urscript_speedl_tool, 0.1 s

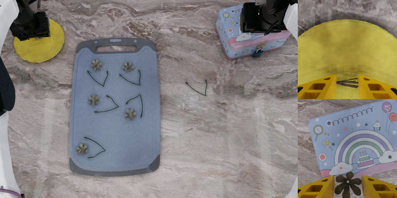R 252 729 484, -1 92 39, 100 0 2, 31. L -340 846 531, -5 98 18, 99 1 17, 24. Camera 871, -2 93 36, 100 2 0

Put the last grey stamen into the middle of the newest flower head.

speedl(in_tool([-0.088, -0.104, -0.034, 0.07, -0.04, -0.16]), a=5) # right
rq_move(182) # right
speedl(in_tool([-0.018, -0.002, -0.003, 0.01, -0.06, -0.02]), a=5) # left
rq_move(201) # left
